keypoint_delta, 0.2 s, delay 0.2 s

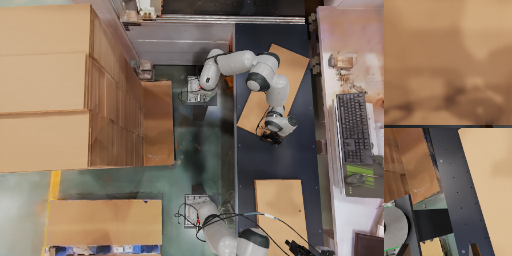R 533 1170 -447, -44 82 37, 80 54 -25, 57. L 566 1508 133, -10 96 -26, 91 -2 -42, 81. Camera 1513, 0 99 15, 100 0 0

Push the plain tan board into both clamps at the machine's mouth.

R500500500496498501504502499 L538502570499503509504500498
